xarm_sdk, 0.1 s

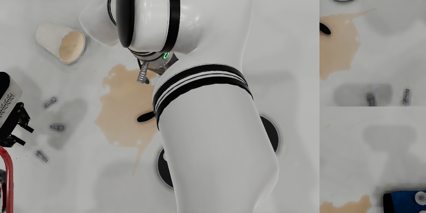R 438 -98 56, 22 -7 -97, -32 -95 0, 3. L 331 175 61, 4 -17 -99, -86 50 -12, 20. Camera -16 -213 871, 43 15 -89, 3 -99 -15
right.set_servo_cartesian([438.5, -98.3, 56.3, -179.9, -13.7, -18.5])
right.set_gripper_position(38)
left.set_servo_cartesian([330.5, 175.4, 60.6, -173.1, -7.2, -121.4])
left.set_gripper_position(276)

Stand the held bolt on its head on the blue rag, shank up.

right.set_servo_cartesian([438.7, -98.3, 50.5, -180.0, -13.6, -18.4])
right.set_gripper_position(0)
left.set_servo_cartesian([330.5, 179.2, 55.8, -176.0, -3.6, -125.5])
left.set_gripper_position(273)
